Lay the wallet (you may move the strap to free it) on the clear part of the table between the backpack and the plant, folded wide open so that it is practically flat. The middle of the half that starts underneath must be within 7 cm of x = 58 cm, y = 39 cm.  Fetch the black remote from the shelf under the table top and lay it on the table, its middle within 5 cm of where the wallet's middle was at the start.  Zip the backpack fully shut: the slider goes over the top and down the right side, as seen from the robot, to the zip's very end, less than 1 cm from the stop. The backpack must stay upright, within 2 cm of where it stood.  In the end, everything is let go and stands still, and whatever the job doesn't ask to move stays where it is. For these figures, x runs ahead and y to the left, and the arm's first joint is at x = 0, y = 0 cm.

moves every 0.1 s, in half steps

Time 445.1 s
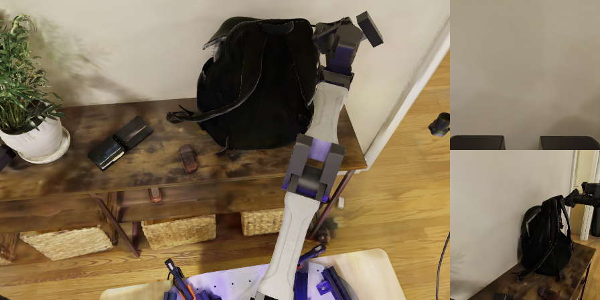C557 R567656457508498600563578496003

R524530503503504521497
R528532501503504521497
R531532501503506521500
R534522498504506520500
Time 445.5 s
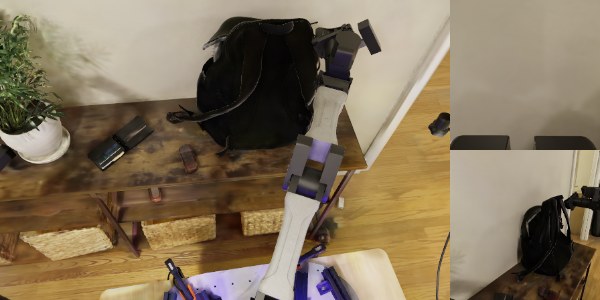C557 R568661458509499600557582496000

R534520498504506520500
R534522498504506520500
R535524500505506521500
R537524498507506519500
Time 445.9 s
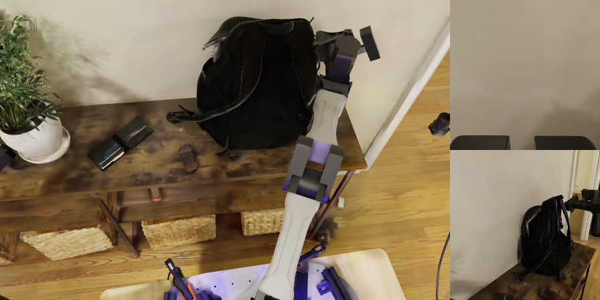C557 R569665458510499599550586496000

R537520498507506519500
R535512497508506518500
R530500497509506514500
R530496497511506512500
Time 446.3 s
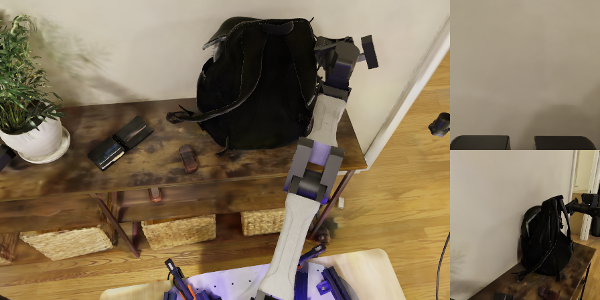C557 R571669459512499599544589496000

R531498496511506512500
R532498494510506509500
R534504495509506511500
R534508495511506512500
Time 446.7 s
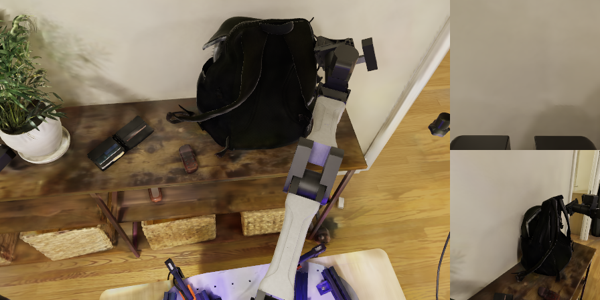C557 R571670459512496599542591498000

R537510495509506511500
R535506494508506510500
R531498493506504508500
R527488494506504505500
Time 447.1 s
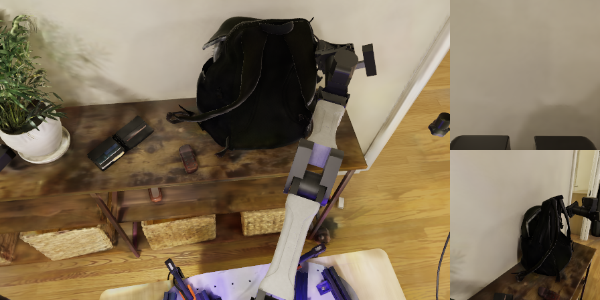C557 R572673459513496599539592498000

R525484493507504504500
R525484493507504504500
R525484493507504504500
R525488493506504503500
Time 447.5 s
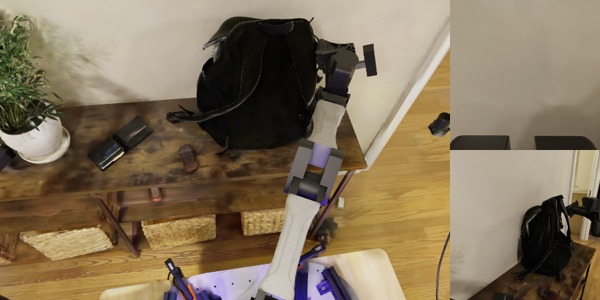C557 R573672459514495599538593500000

R522492493
R517496496
R506498500
hold
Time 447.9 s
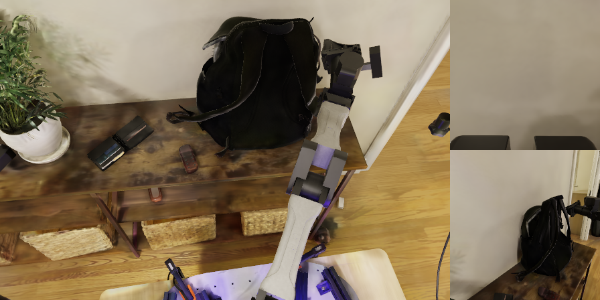C557 R576671458516493599537593500000

R492500503
R493496502
R496494502
R499494501
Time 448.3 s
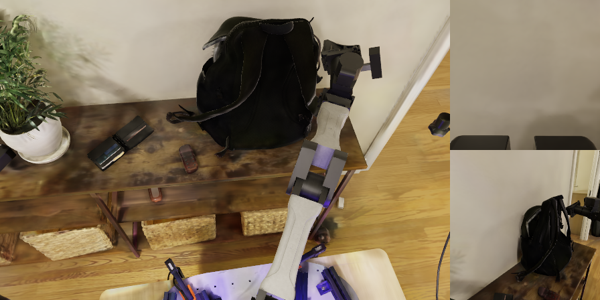C557 R576672458516494599537593500000

R497494500
R497496500
hold
hold
R496484486497496492514
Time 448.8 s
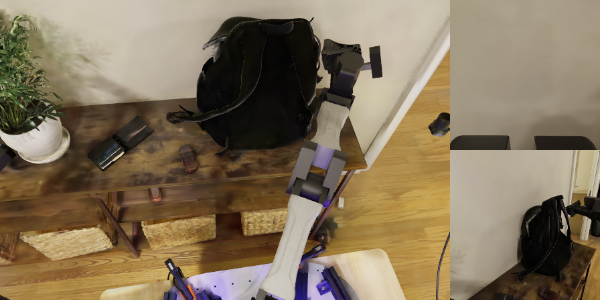C557 R576671458516493598537593500000

R493470472493494483510
R485450460492494476515
R474394455500490467500
R477354469514490470506
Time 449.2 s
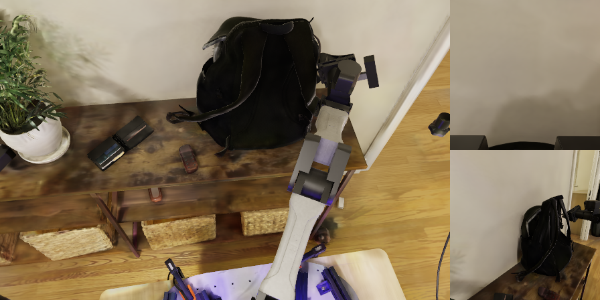C557 R575680453515506599540591488016

R482354481521490473500
R473372479517490472500
R461404468507488471500
R451412462500488467500
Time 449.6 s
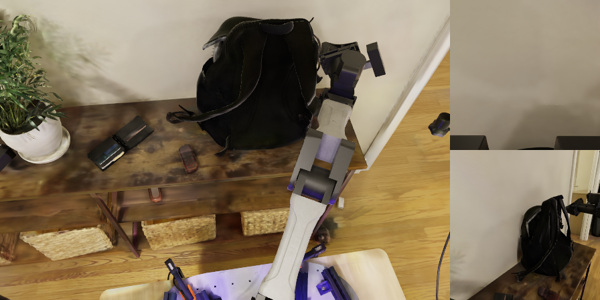C557 R574670450514502599549587491016

R440396462502486464500
R434382462505484461506
R430378461505484461506
R447400469505486470500
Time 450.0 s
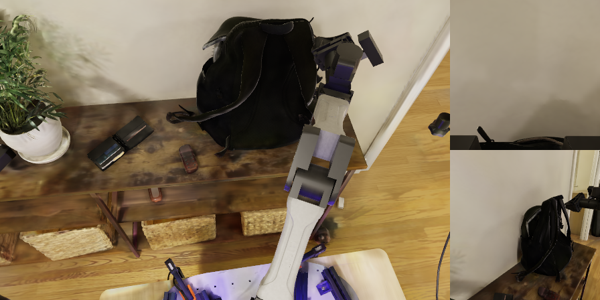C557 R566660447510501600562579493022

R465428476505490480500
R479456481501492487500
R485474484500492492500
R486472485500492494500
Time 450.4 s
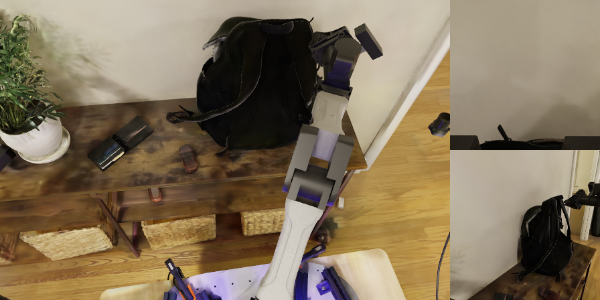C557 R565657446509500600565576495022

R486466485500492494500
R488466486501494496500
R489468488501496496500
R493476493
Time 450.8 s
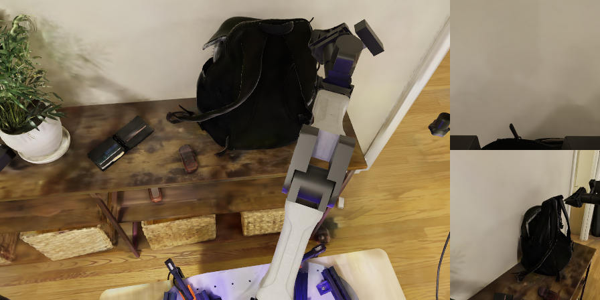C557 R563653444506499600567574497022

R497492497
R500510500
R501518501
R503516503
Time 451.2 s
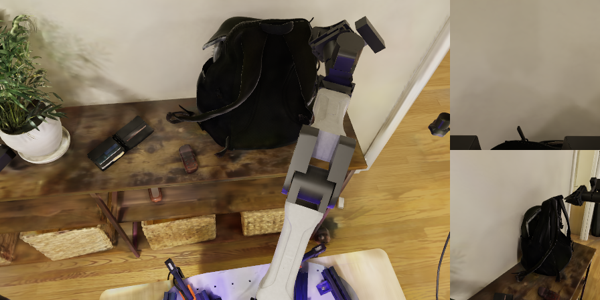C557 R563651444505498600568573498022

R503512503
R503510503
R503508503
R502508504
R503508503
R500508503
R500506503
R500506503
R500506503
R500506503
R500506503
R500506503
R502502515500500508506
R506498529501500517506
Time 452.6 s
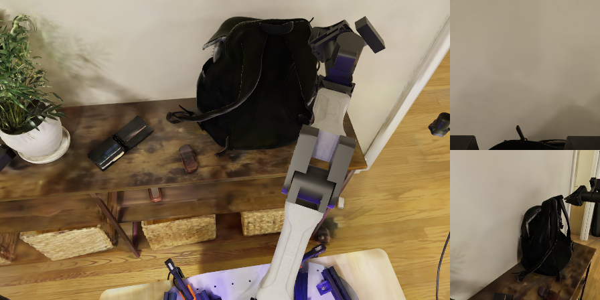C557 R563651445505498600567574498026

R506496541501498525510
R505504542499498528505
R503516530496498526500
R500524524493498523500
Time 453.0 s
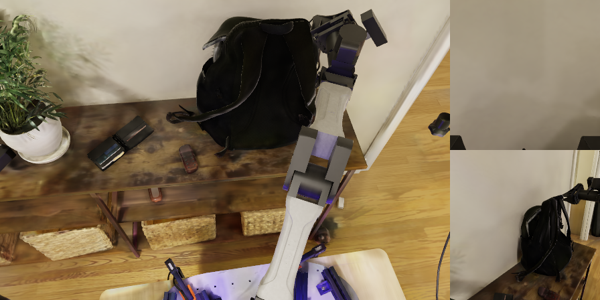C557 R564649450505495600561579501034

R498526523493498520500
R497522524494500516500
R496524523495500514500
R497524519495500514500
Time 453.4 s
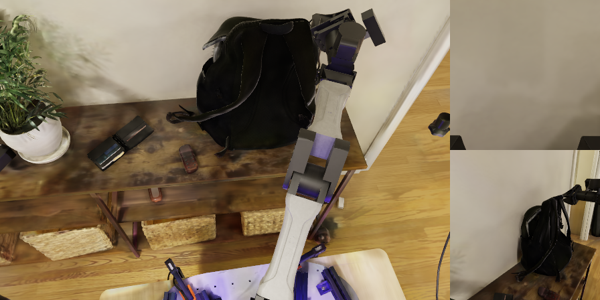C557 R564650453505496600557582500034

R498524520495500514500
R501524520495500514500
R502522518495502512500
R501522511493502510500
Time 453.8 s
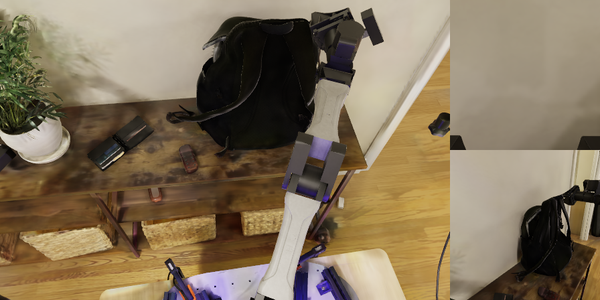C557 R564651456504496600554584501034

R499522507493502510500
R500518506495502509500
R502514504497502506500
R504514504497502506500
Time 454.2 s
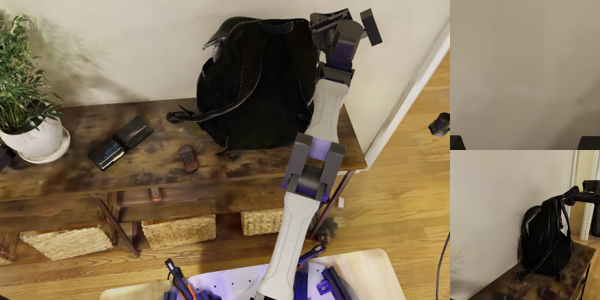C557 R564651456504498600553585500034

R504514504497502506500
R504514504
R503512503
R501506501
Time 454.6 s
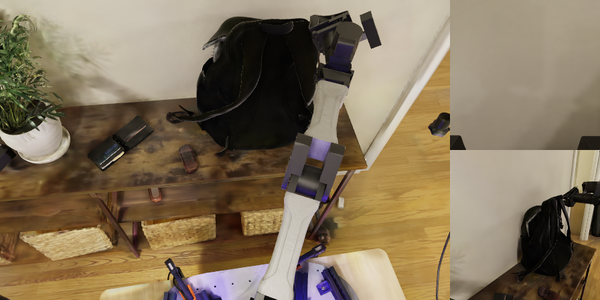C557 R564654457505499600551586498034

hold
R500494500
R500494500
hold
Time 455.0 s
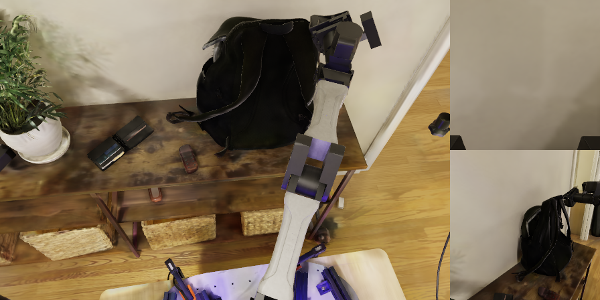C557 R564653457505499600550586498034

hold
hold
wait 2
R497504500499498499493
R496504499499496499493
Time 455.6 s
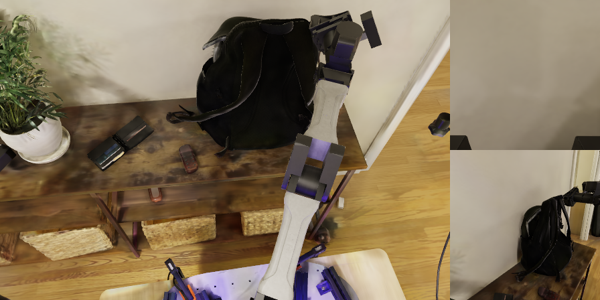C557 R564653457505499600550586498029

R494504497499496499470
R494504497497496500476
R494504497497496500485
R494504497
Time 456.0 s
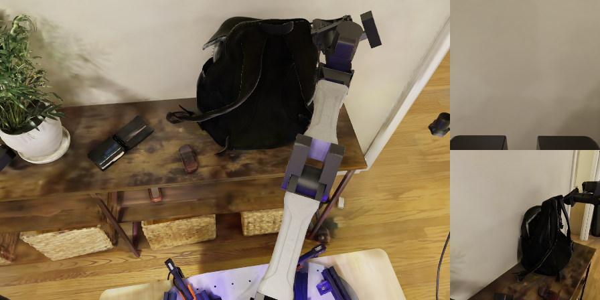C557 R564653457505499600550586498002

R494504497
R494504497
R496504499
R496504499
R496504499
R496504499
R496504499
R496504499
R496504499
R496502499
R496502499
R496504499
R497504500
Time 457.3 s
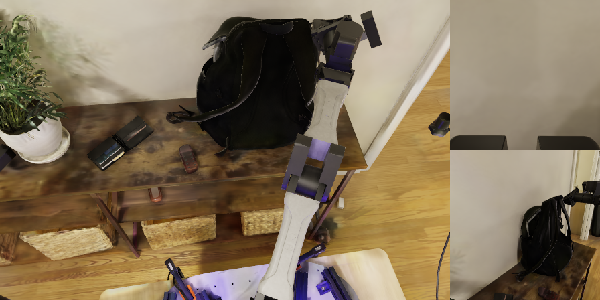C557 R564653457505500600550586498002

hold
hold
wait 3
R501506501502502507498
R509512502502504515498
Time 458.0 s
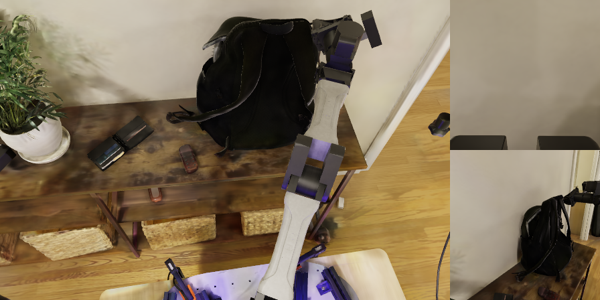C557 R564653456504500600550587498002

R511516502501504523498
R516522503501506528498
R520526505500506530498
R523530504502508531498
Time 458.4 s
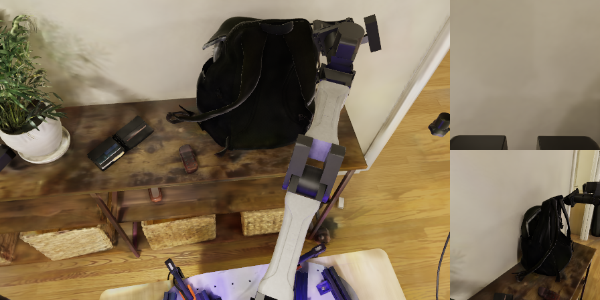C557 R564654456505501600540592497002

R526532504500508530498
R527536506500510530498
R532540507501510528498
R534544507501510528498
